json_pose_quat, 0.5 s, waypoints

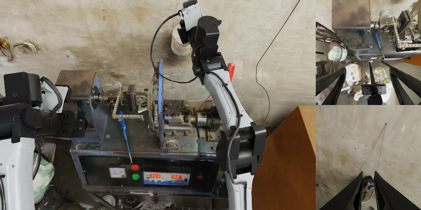R 665 -68 381, 97 25 2, 23 -92 33, 26. L 272 275 309, 45 -1 -89, -1 -100 1, 98. Camera -5 -10 861, 53 5 -85, 5 -100 -3
{"right": {"position": [0.665, -0.068, 0.381], "rotation": [0.030, 0.671, 0.200, 0.713], "gripper": 0.026}, "left": {"position": [0.272, 0.275, 0.309], "rotation": [0.004, 0.973, -0.004, 0.231], "gripper": 0.098}}

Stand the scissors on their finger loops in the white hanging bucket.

{"right": {"position": [0.698, -0.055, 0.373], "rotation": [0.021, 0.655, 0.185, 0.732], "gripper": 0.000}}
